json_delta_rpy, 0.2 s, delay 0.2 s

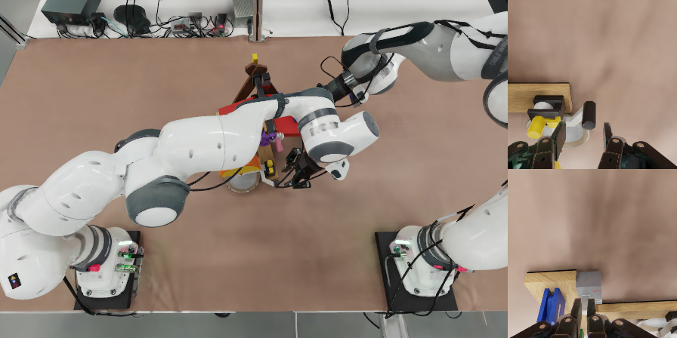R 515 -190 90, -11 64 -76, -98 -17 0, 7. L 223 -83 113, -7 48 -87, -98 -20 -3, 42. Camera -53 19 934, 35 1 -94, 0 -100 -1

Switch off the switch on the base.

{"right": {"position": {"x": -0.2, "y": 5.3, "z": -5.2}}, "left": {"position": {"x": 0.5, "y": 0.2, "z": 0.4}, "grip": 0.50}}
